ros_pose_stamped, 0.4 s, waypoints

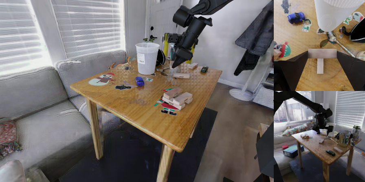R 486 -64 68, 37 13 -92, 39 -92 2, 72. Camera 306 515 264, 48 -71 -52, -83 -56 0
pose: {position: {x: 0.4863, y: -0.0644, z: 0.0678}, orientation: {x: -0.960, y: -0.195, z: -0.197, w: 0.030}}
gripper: {position: 0.0724}

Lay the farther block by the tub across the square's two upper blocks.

pose: {position: {x: 0.4604, y: 0.0152, z: 0.0674}, orientation: {x: -0.919, y: -0.341, z: -0.188, w: 0.063}}
gripper: {position: 0.0658}
